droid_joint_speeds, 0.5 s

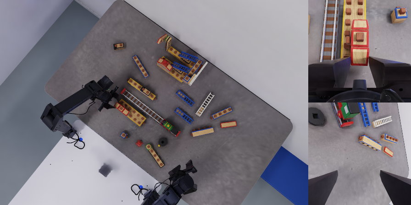R joints -14 53 48 -44 -12 97, 271 -329 183, 65 7 -76, 74 -31 60, 76. L joints -9 97 64 -53 30 -99, 296 176 87, 0 -52 -85, -100 0 0, 31. Camera 296 -116 1526, 10 9 -99, 61 -79 -1

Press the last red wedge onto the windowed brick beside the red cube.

[0.00, 0.00, 0.00, 0.00, 0.00, 0.00, 0.13, -0.02, -0.02, -0.04, 0.04, -0.06, -0.02, 1.00]
